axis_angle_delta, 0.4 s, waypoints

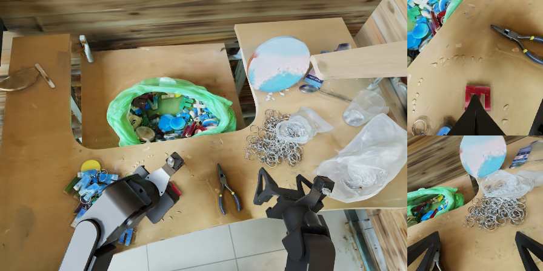R 443 -233 150, 93 -1 -36, -12 -94 -30, 99. L 449 20 115, 38 -46 -80, -78 -63 -1, 0. Camera 272 20 750, 42 -13 -90, -10 -99 10

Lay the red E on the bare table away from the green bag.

left position: -0.2 0.1 -0.4; rotation: 0.50 0.87 -0.05 0.5
